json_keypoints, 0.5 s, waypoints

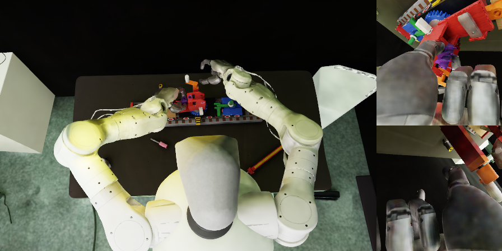R 625 -40 156, 13 64 -75, -98 21 2, 53, tips -37 -65 203, -34 -125 203, -15 -76 99, 4 -80 92, 22 -87 79. L 500 54 159, 3 -51 -86, 100 7 -1, 24, tips -33 88 193, -32 120 193, -12 79 97, 5 80 91, 24 86 80. Camera 3 52 1301, 32 -1 -95, -7 -100 -1
{"right": {"points": [609.8, -117.0, 246.4, 660.5, -47.4, 155.2, 589.5, -32.0, 156.5], "thumb": [-37.1, -65.0, 203.1], "index": [-33.7, -125.5, 202.5], "middle": [-15.5, -75.7, 99.5], "ring": [3.7, -80.2, 92.1], "little": [22.1, -87.1, 79.1]}, "left": {"points": [496.5, 115.0, 261.7, 521.9, 55.4, 158.3, 478.4, 52.2, 158.7], "thumb": [-33.1, 88.2, 193.3], "index": [-32.0, 120.4, 193.4], "middle": [-12.3, 79.2, 97.3], "ring": [5.3, 80.3, 91.2], "little": [24.5, 85.6, 80.4]}}

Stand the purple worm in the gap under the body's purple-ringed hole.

{"right": {"points": [609.8, -117.1, 246.5, 661.4, -47.7, 155.3, 588.7, -31.8, 156.6], "thumb": [-36.9, -65.7, 203.0], "index": [-33.5, -125.1, 202.5], "middle": [-15.4, -75.6, 99.5], "ring": [3.8, -80.2, 92.2]}, "left": {"points": [496.9, 108.2, 261.9, 515.2, 48.1, 158.6, 484.8, 46.0, 158.9], "thumb": [-33.3, 87.6, 193.6], "index": [-32.0, 120.2, 193.3], "middle": [-12.2, 79.1, 97.4]}}
